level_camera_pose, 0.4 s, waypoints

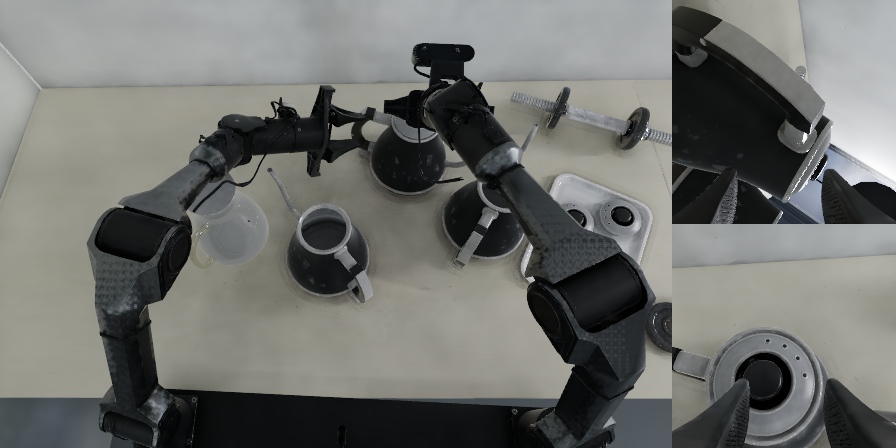R 141 637 485, 4 79 61, 100 1 -8, 41. L 9 700 488, 85 40 34, 20 -84 50, 46. Camera 869, -3 92 40, 100 3 0
R535659371504579561600501492041 L502675372585540534520416550046

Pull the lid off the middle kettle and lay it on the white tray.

R532657372507577563599500489042 L502673377586536536516414548047
